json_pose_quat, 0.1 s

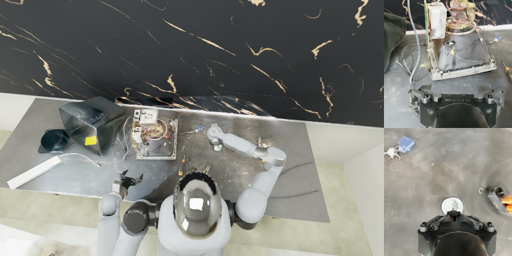R 516 -208 78, 20 -22 -95, -4 -97 22, 1. L 296 353 160, 78 -20 -60, -25 -97 -1, 102. Camera -88 29 1347, 51 -3 -86, -3 -100 2
{"right": {"position": [0.516, -0.208, 0.078], "rotation": [0.112, 0.988, -0.011, 0.104], "gripper": 0.001}, "left": {"position": [0.296, 0.353, 0.160], "rotation": [0.054, 0.886, -0.114, 0.446], "gripper": 0.102}}

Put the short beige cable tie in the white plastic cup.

{"right": {"position": [0.519, -0.213, 0.070], "rotation": [0.112, 0.988, -0.012, 0.103], "gripper": 0.000}}
